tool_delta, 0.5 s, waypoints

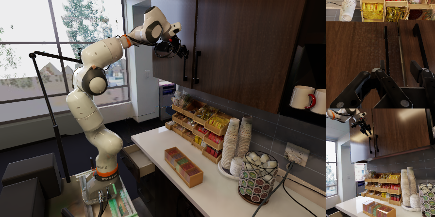R 130 87 1147, 58 70 41, -56 -1 83, 49. Camera 929, 0 36 93, 100 0 0

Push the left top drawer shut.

R525497487502501499499
